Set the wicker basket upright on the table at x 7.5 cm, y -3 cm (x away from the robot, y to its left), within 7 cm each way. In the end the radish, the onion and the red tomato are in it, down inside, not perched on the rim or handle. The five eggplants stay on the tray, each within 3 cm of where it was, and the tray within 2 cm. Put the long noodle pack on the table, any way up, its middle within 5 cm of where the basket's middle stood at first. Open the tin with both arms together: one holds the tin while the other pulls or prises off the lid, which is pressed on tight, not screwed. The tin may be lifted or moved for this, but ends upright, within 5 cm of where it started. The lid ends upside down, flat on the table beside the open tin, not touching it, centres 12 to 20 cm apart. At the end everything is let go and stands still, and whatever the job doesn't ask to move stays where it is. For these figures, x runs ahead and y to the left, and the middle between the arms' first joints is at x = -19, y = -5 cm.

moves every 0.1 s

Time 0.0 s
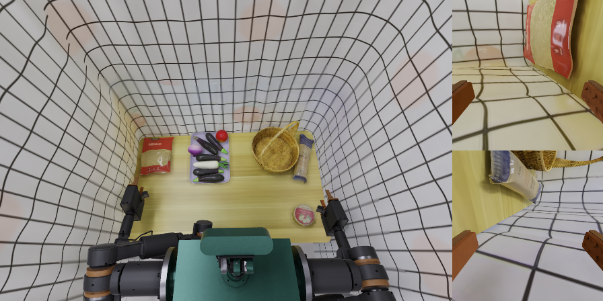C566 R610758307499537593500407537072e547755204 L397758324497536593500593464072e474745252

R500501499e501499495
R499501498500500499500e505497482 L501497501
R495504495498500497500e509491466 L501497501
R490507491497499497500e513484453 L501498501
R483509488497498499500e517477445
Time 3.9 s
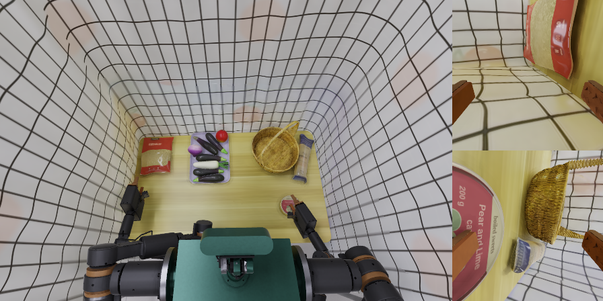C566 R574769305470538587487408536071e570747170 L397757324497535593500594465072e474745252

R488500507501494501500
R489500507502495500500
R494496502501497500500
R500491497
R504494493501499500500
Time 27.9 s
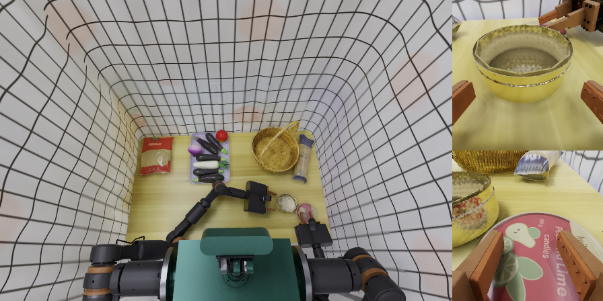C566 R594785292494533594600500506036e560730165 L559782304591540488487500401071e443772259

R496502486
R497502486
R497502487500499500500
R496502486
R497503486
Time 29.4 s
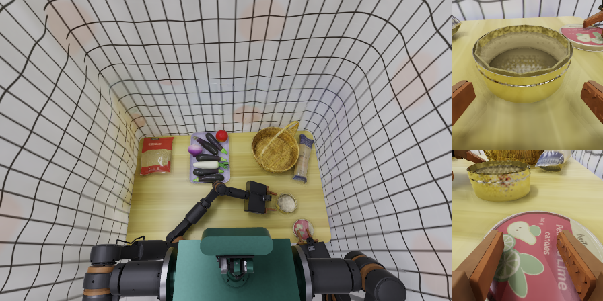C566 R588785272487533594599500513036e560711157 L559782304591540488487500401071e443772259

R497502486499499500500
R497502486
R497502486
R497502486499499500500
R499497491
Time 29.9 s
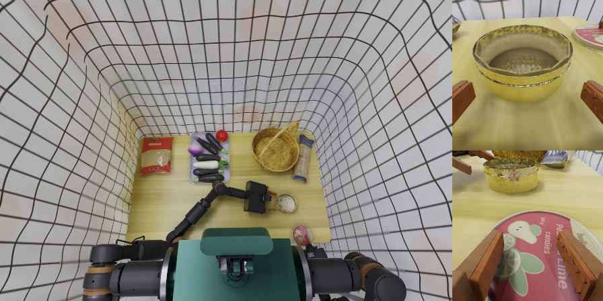C566 R586785265486534593599500515036e559706157 L559782304591540488487500401071e443772259

R500491497
R501491497501500500500
R502492494503500501500
R503496491504500501500
R504500489504500500500
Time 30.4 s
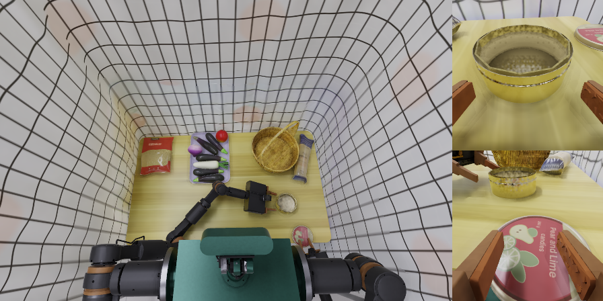C566 R587781261485530594599500515036e559703157 L559782304591540488487500401071e443772259

R504501488504500500500
R504501488504501501500
R503501493
R502501494502500500500
R502500492503500500500
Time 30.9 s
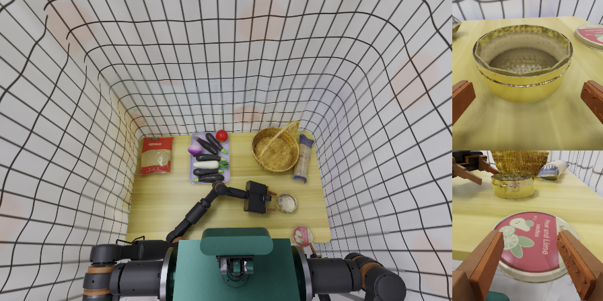C566 R588781257485524596599500515036e560705157 L559782304591540488487500401071e443772259

R503501493503500500500
R502501494503500500500
R502501493503500501500
R502501494
R502501495502500500500
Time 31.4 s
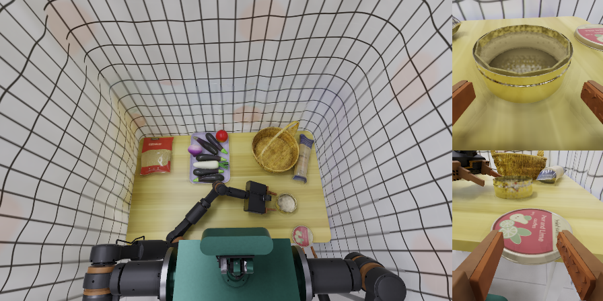C566 R589782253485519597599500515036e561707156 L559782304591540488487500401071e443772259

R501501495
R501502496502500500500
R501501496
R501501496502500500500
R501501497
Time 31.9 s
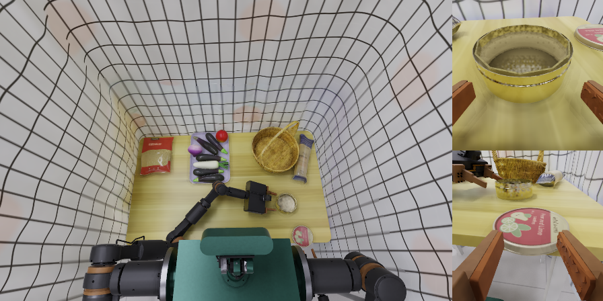C566 R590782251485515598599500515036e562709156 L559782304591540488487500401071e443772259

R501501498
R501500498501500500500
R501500498
R500501497501500501500
R500501497
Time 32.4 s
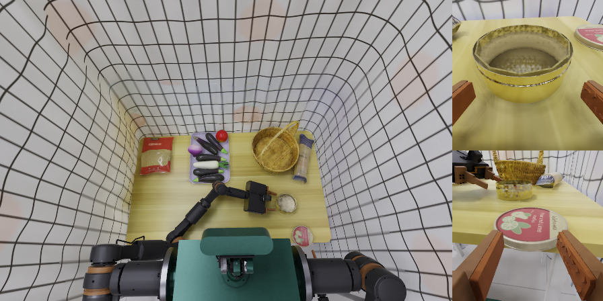C566 R590783249485513598599500515036e563710156 L559782304591540488487500401071e443772259

R501501498501500500500
R501501498
R501501498501500500500
R500501498
R500501498501501500500
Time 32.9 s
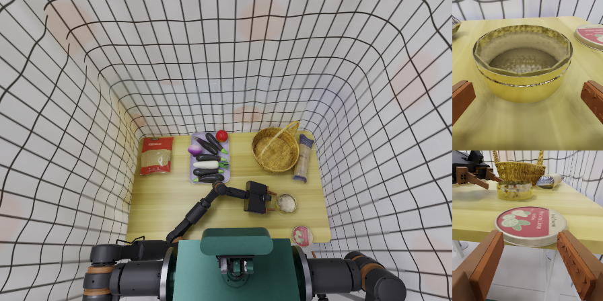C566 R590783248485511598599500515036e563711156 L559782304591540488487500401071e443772259

R501500498
R501501498501500500500
R500501498
R500500499498502522500
R500500500495504544500
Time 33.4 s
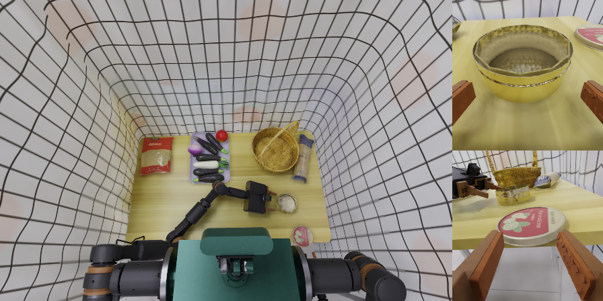C566 R591783248485509599596525512036e566711154 L559782304591540488487500401071e443772259

R499500500493504548500
R499500499493503548500
R499500499494503548500
R499500499493504548500
R499500499493504548500
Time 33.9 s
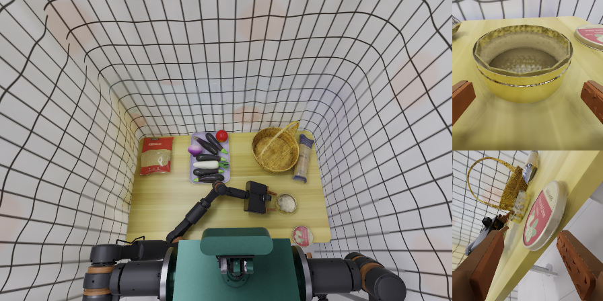C566 R591783248485508599534594497036e579708148 L559782304591540488487500401071e443772259

R499500500493504548500
R499500500496502526500
R498500499500499504500
hold
hold
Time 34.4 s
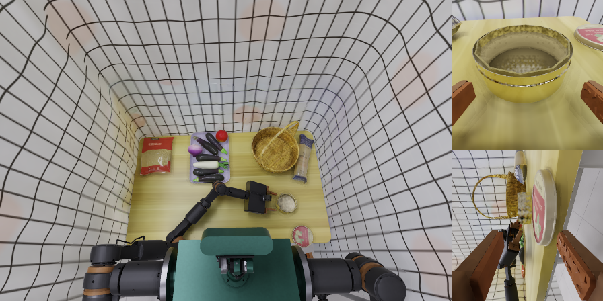C566 R591783247485508598502600492036e586707147 L559782304591540488487500401071e443772259

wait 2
R500504504
R499508507502500500500
R498509508503500501500
R498509508502500501500
R499507508502500500500
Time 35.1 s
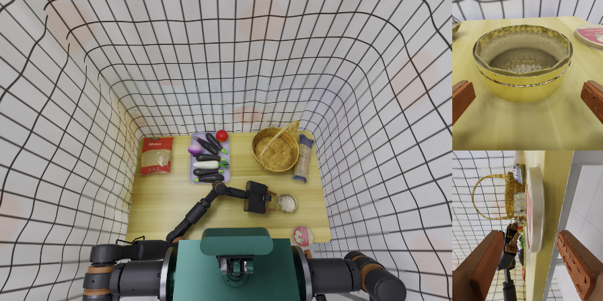C566 R590787250485505599501600495036e586713148 L559782304591540488487500401071e443772259

R499507509502500500500
R498505510
R498502510
R499502509
R499501509
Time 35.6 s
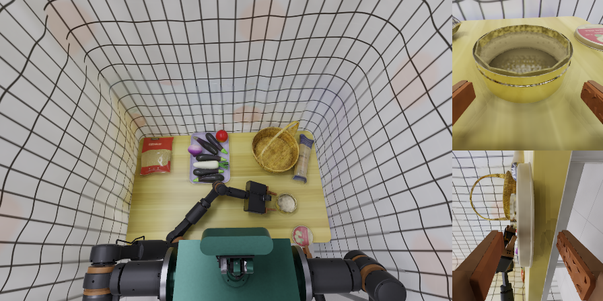C566 R589789256485504599501600496036e586718149 L559782304591540488487500401071e443772259

R499500505501500500495
R499499501501500500495
R500499501500500500491
R500500500500500500491
R500500499500500500491
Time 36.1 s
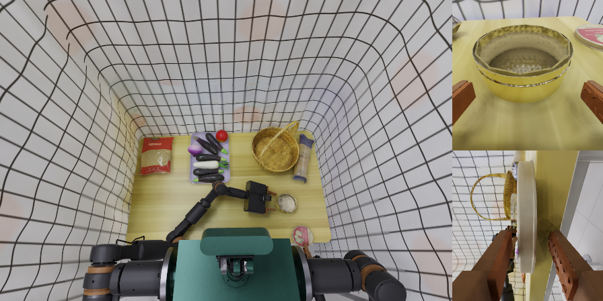C566 R589789257484503599501600497023e586719149 L559782304591540488487500401071e443772259

R500500500500500500491
R500494500500500500491
R500488500500500500492
R500487500500500500493
R500487500500500500495
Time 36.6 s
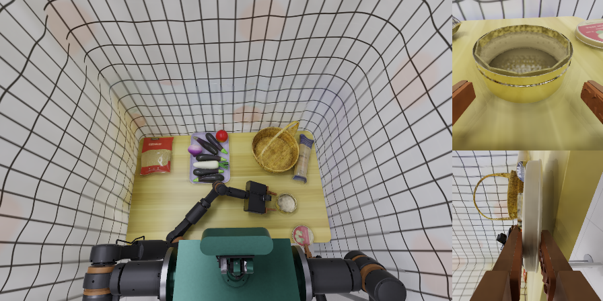C566 R589784257484503599501600497009e586715148 L559782304591540488487500401071e443772259

R500486500500500500495
R500486499500500500495
R500486499500500500495
R500487500500500500505
R500487500
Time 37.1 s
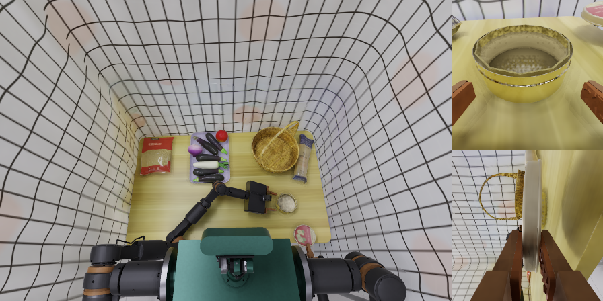C566 R589777257484503599501600497009e585709147 L559782304591540488487500401071e443772259

R500487499
R500486499
R500486500
R500493500
hold
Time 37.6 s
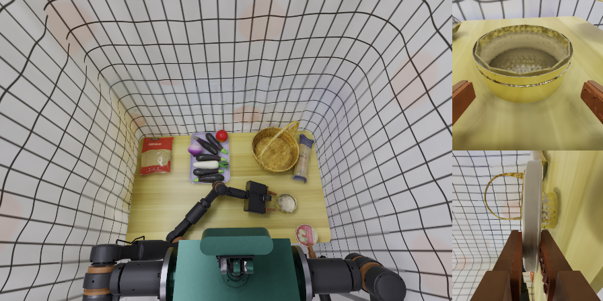C566 R589771257484503599501600497009e585704146 L559782304591540488487500401071e443772259

hold
hold
L506501500
L511502500
L512501500
L512500499
